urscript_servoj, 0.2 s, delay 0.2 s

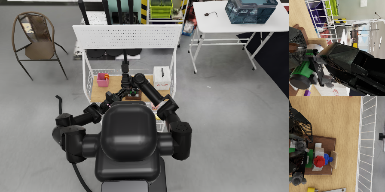R joints -48 -1 44 -72 -107 53 -90, 536 34 130, 39 -1 -92, 6 -100 4, 21. L joints -35 39 -83 -75 52 -29 3, 553 48 75, 74 -66 -13, -67 -74 0, 0. Camera -196 -49 1268, 50 -3 -87, -3 -100 2
servoj([-0.8355, -0.0181, 0.7655, -1.2538, -1.8695, 0.9225, -1.5692]) # right
rq_move(199) # right
servoj([-0.6148, 0.6881, -1.4494, -1.3069, 0.9128, -0.4989, 0.0596]) # left
rq_move(255) # left

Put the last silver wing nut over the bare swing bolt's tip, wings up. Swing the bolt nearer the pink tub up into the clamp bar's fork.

servoj([-0.8374, -0.0240, 0.7777, -1.2548, -1.8790, 0.9149, -1.5695]) # right
rq_move(115) # right
